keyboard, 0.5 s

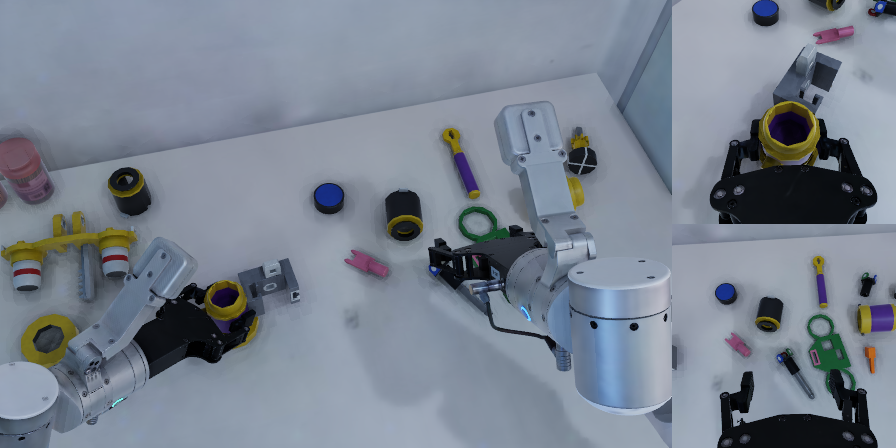R 143 583 352, -14 71 69, 98 0 20, 70. L -123 694 336, 56 51 65, 77 -1 -64, 46. Camera 744, 0 84 54, 100 0 0

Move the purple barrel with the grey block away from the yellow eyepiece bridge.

L> d1 x46
